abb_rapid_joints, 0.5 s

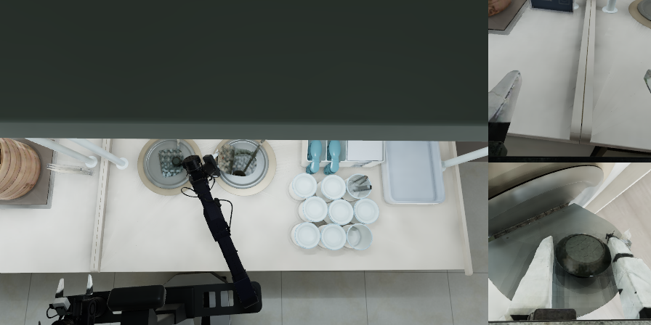R joints 21 152 -142 35 -51 -95, 593 -258 221, 61 -58 -54, 77 30 56, 44. L joints 1 2 -3 3 1 -1, 130 335 316, 99 3 -16, 3 -100 1, 101. Camera 272 -335 1618, 20 -2 -98, -8 -100 0
T_ROB_R: MoveAbsJ [20.6,152.3,-142.5,34.7,-51.4,-94.7], vmax, fine, tool0;
T_ROB_R: g_MoveTo 43.8;
T_ROB_L: MoveAbsJ [1.2,1.5,-3.4,2.9,1.1,-1.3], vmax, fine, tool0;
T_ROB_L: g_MoveTo 101.0;

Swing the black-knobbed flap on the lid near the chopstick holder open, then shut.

T_ROB_R: MoveAbsJ [14.1,137.0,-119.8,23.2,-32.3,-82.4], vmax, fine, tool0;
T_ROB_R: g_MoveTo 34.0;
